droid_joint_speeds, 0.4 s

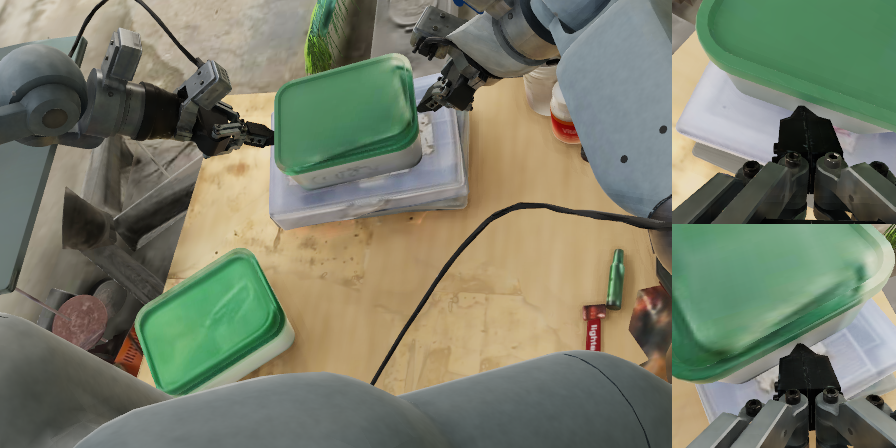R joints -24 49 -12 73 13 -21 -68, 540 -139 125, 12 67 -73, 97 -24 -6, 0. L joints -9 -41 71 -93 -70 25 15, 506 45 121, 25 -62 -74, -86 -50 13, 0. Camera 12 -348 830, 43 35 -83, 16 -94 -31

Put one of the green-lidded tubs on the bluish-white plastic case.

[0.05, -0.02, -0.03, -0.15, -0.01, 0.14, -0.05, 1.00, -0.04, 0.04, 0.09, 0.05, 0.04, -0.05, 0.07, 1.00]
